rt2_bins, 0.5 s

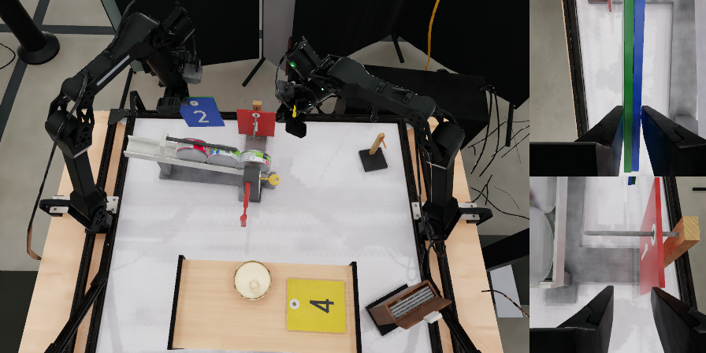R 261 -34 185, 3 56 -83, 100 -6 0, 24. L 286 218 215, -3 -23 -97, -100 7 2, 10. Camera -303 12 1066, 40 -1 -92, 2 -100 1

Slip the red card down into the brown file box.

0 135 132 127 130 127 126 180 128 128 128 128 128 128 255
